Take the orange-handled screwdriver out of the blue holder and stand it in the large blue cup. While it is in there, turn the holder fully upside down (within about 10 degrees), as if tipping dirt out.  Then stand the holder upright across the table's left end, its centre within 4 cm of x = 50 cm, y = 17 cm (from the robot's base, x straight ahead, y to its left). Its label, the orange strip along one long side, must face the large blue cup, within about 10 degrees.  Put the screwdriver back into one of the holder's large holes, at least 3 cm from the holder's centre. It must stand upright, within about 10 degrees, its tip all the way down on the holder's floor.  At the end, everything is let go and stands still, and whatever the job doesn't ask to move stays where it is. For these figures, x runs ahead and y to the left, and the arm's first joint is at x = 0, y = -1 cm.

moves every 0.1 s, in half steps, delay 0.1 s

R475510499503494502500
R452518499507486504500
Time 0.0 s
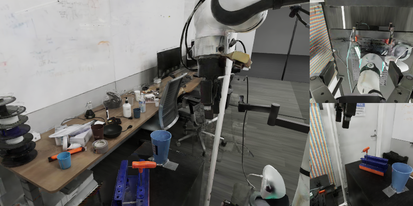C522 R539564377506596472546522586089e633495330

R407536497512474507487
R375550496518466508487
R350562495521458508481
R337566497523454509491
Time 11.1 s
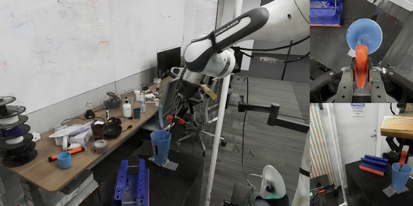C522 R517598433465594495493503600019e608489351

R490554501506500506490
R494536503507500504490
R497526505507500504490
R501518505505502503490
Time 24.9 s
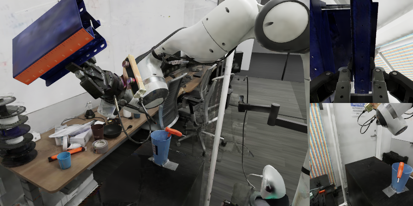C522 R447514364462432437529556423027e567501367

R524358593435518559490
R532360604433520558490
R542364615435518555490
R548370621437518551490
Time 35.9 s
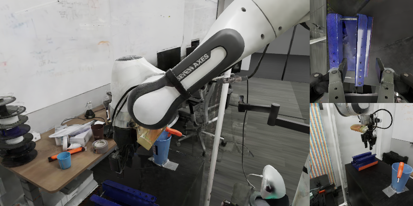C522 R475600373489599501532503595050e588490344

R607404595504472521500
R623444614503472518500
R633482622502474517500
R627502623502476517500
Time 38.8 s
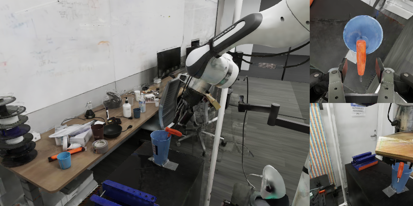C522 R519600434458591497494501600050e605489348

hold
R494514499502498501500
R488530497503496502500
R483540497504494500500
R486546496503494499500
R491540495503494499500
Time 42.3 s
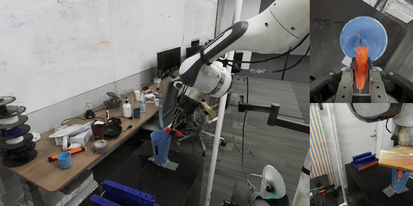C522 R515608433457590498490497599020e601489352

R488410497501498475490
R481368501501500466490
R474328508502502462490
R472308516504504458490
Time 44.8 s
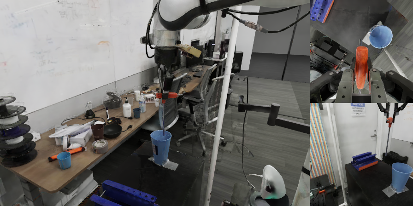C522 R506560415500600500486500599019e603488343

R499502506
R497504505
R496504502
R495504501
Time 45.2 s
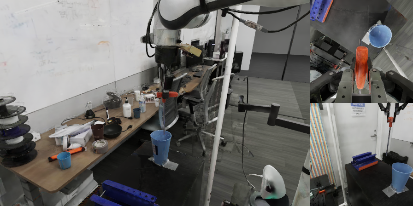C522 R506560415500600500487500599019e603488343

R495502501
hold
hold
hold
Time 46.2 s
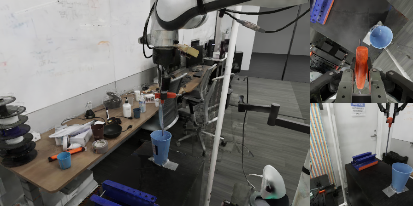C522 R504561412501600500493500600019e602488342

R485518348502560504490
R488520331501566505490
R488522326503570506490
R489524329505570507490
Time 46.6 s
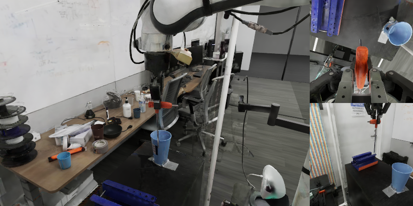C522 R499562389503600501522498597019e605489337

R489536341505572507490
R487546351504574509490
R491572388504572509490
R495592421504570509490
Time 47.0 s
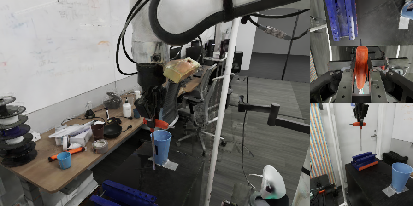C522 R496567366503600503554496584019e608489330

R502596457502556508490
R504590481502544508490
R505570496500530507490
R503554502500518507490
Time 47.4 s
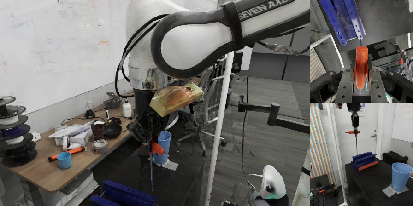C522 R496579360503600504571494570019e608490328

R500538500500512507490
R498530499498508508490
R499522497499508506490
R499518497499506506490
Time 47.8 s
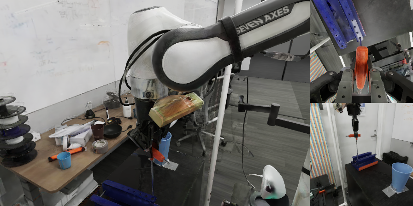C522 R496582361503600504573495568019e608490328

R499514497499506506490
R498514496499506506490
R498514496499506506490
R498514496499506506490
R501512498500504504490
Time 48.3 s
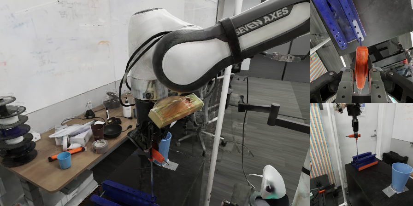C522 R496583361502600504574496567019e608490328

R503508499
R503502499
R503498499
R503496499
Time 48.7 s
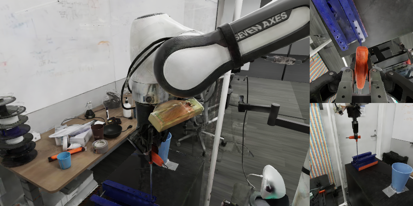C522 R496585361501600503575497566019e608490328

R503496499
R503496499
hold
hold
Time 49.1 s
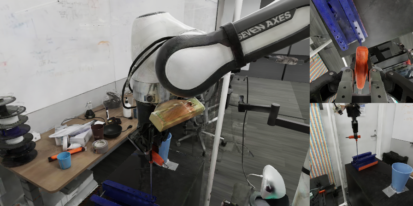C522 R496584360500600504575497566019e609490327

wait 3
R499502502501498498490
R499504502503494495490
R499504502503494495490
R498504503502496497490
R499502506
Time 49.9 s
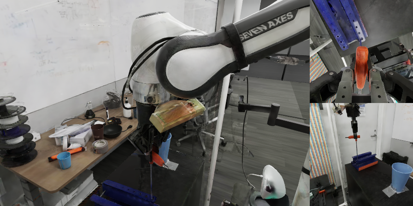C522 R496584360501600504574496567019e609490327

R499502509
R499502509
R499502506
R498500503
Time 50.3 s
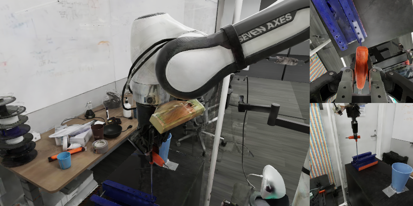C522 R496585361502600505574495567019e609490327

R497496501
R496494500
R496494500
R498496499
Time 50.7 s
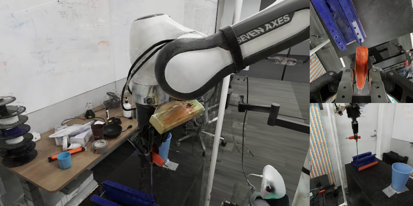C522 R496585361502600505574495568019e608490328

hold
hold
hold
hold
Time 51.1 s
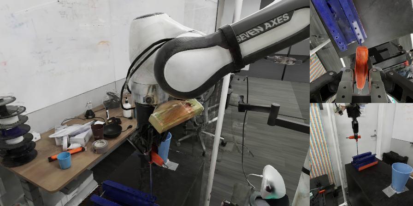C522 R496585361502600505573495568019e608490328

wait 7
R500506500
R500512500
R500514500
R499516502
R499516502
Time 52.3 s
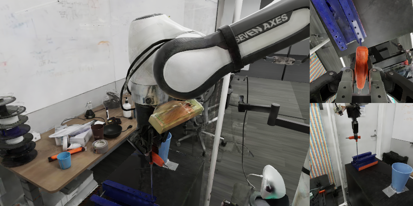C522 R496585361503600505573495568019e607490328

R499518502
R499520502
R499524502
R499528502
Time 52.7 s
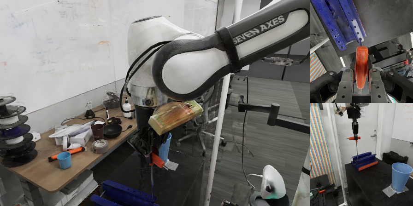C522 R496586361504600504573495568019e607490329

R498530503
R498534503
R498534503
R499532502
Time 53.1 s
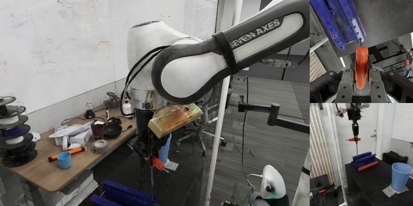C522 R496589361504600504573495568019e606489330

R499532502
R499532502
R497530501504500505490
R497530501504500505490
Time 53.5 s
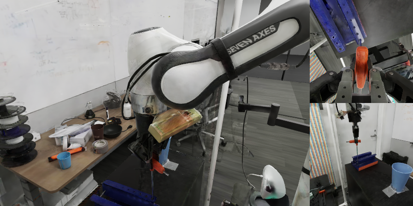C522 R496592361504600503573495568019e605489330

R497532501504500505490
R497530501504500505490
R497532501504500505490
R497532501504500505490
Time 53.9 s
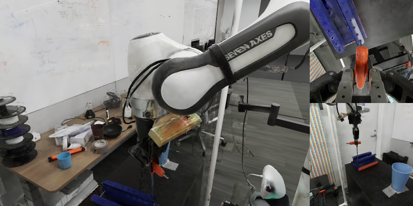C522 R496594361505600503573494568019e604489331

R497530501504502505490
R497530501504502505490
R497532501504502505490
R497530501504502505490
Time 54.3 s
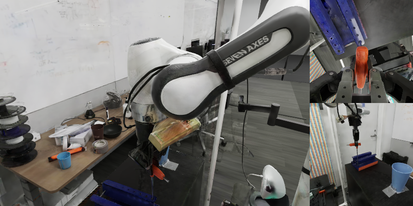C522 R496597361505600503572494569019e603489332

R499532502504502505490
R499538502504502505490
R500500500500500500490
hold
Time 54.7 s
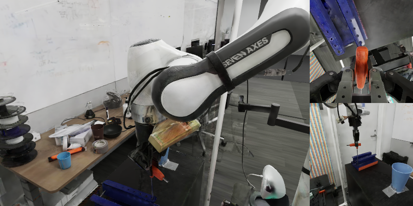C522 R496597361504600504572494569019e603489332

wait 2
R500496500
R500492500
R498494499
R499496497
hold
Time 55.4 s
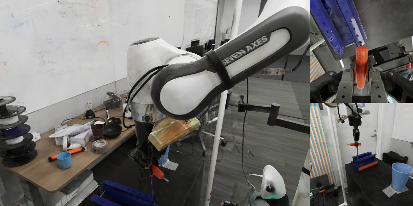C522 R496596361505600503572494569019e603489332

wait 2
R501500498502502504490
R501500498504504505490
R501500498504504505490
R500500500504504505490
R502500501504504505490
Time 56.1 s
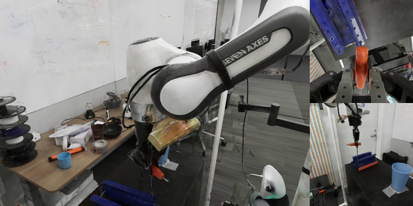C522 R496596361505600504572494569019e603489331

R502500501504504505490
R502502501502504504490
hold
R502504501
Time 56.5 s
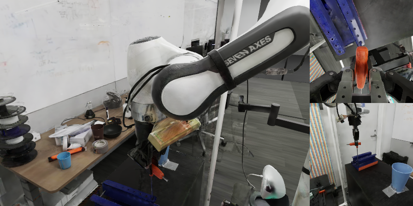C522 R496596361504600505573494568019e603489331

hold
hold
hold
hold
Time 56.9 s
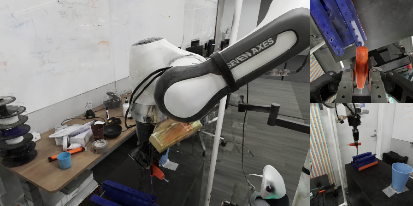C522 R496596361503600505573494568019e604489330

hold
R498506499
R498512499
R498516499
R498520499
R498524499
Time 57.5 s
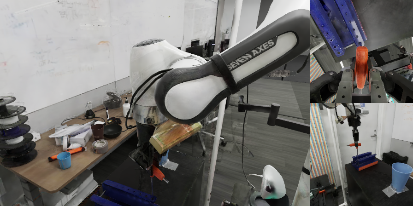C522 R496597361503600506573494568019e604489330

R497524498
R497524498
R496526500
R496524500
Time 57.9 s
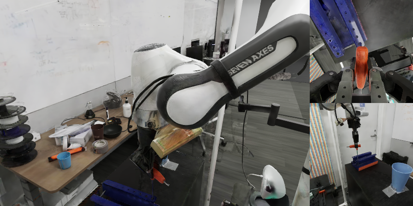C522 R497600361502600506573494568019e603489330

R496526500
R496526500
R493522500
R493522500
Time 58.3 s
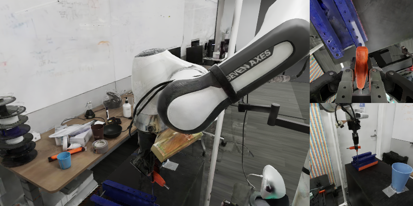C522 R497602361502600505574495568019e603489331

R493520500
R495518501
R495516501
R495514501
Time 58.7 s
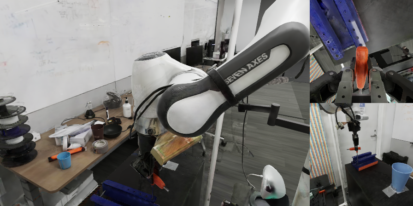C522 R497604361502600505574495567019e602489332

R495510501
R495510501
R495508501
R495508501
R495508501
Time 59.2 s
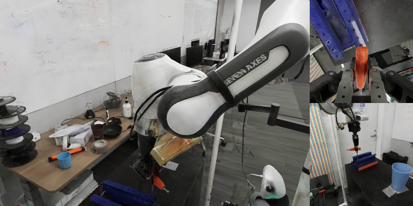C522 R497605361502600505574495567019e601489332

R496506502
R500500500
hold
hold
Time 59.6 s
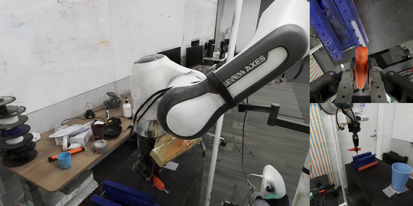C522 R497605361503600505573495568019e601489332

hold
R500500500500500500531
R500500500500500500531
R500500500500500500531
R500498500500500500522
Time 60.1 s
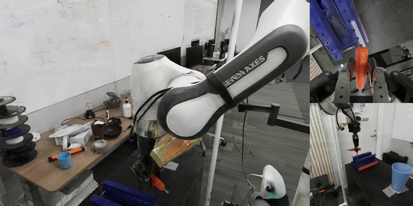C522 R497606361503600505573494568038e601489332

R498496499499500502513
R498494499
R498494499
R498494499
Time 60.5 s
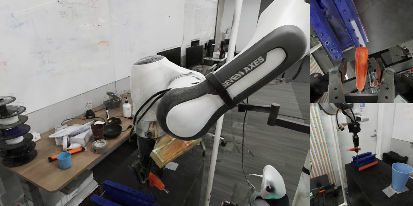C522 R496605361503600505573495568051e601489332

R500496500
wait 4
R502472497
R502448497
R503428495
R509418493
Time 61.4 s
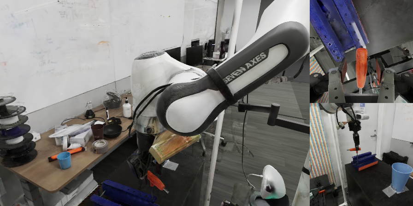C522 R495601362501600506574496567051e603489331

R510432492
R511448493
R511468493499498495500
R511480493497498494500
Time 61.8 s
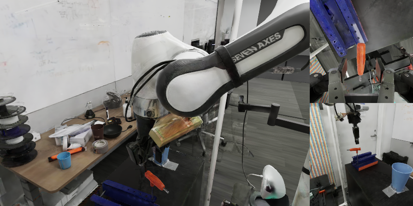C522 R495591362500600507574496567051e606490329

R510490492497498494500
R510494492497498494500
R510496492497498494500
R510498492497498494500
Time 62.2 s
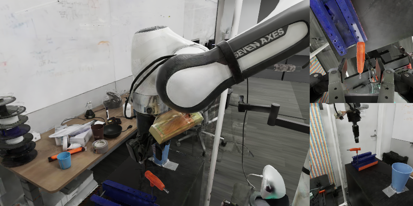C522 R495590362500600507574495567051e607490328

R509498493496498495500
R509498493496498495500
R506498494496498495500
R505498496
hold
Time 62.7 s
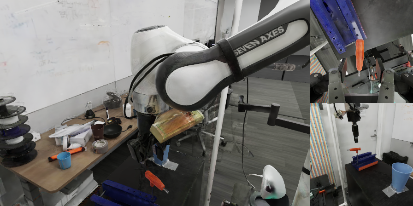C522 R497590361502600505574495567051e607490328

hold
hold
hold
hold
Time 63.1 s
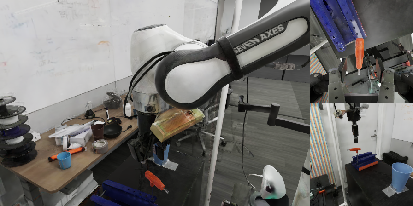C522 R497590361503600505574495567051e607490328

hold
hold
hold
hold
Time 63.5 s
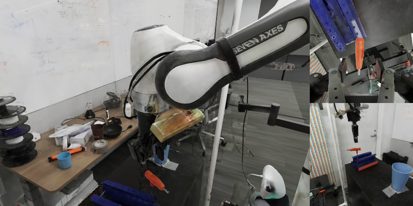C522 R497590361503600505574495567051e607490328

hold
hold
hold
hold
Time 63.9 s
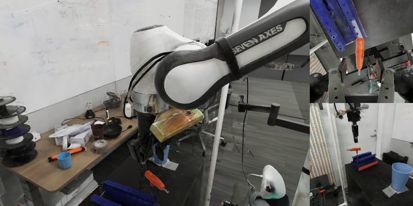C522 R497590361503600504574495567051e607490329

hold
hold
hold
hold
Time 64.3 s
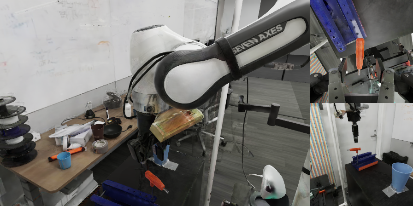C522 R497590361503600504574495567051e607490329

done
